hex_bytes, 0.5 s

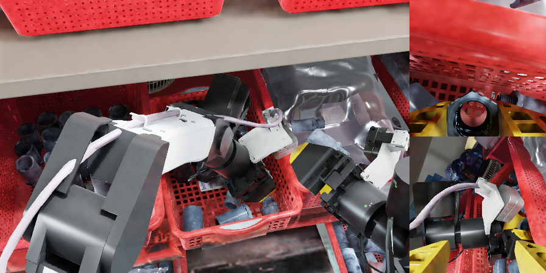R 147 542 436, -51 21 83, 57 81 15, 55. L 93 683 516, 53 81 24, 41 0 -91, 34. Camera 738, 0 74 67, 100 0 0

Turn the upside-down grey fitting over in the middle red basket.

7B97F08668278749BB6BA83486269777F8BB6A7C77
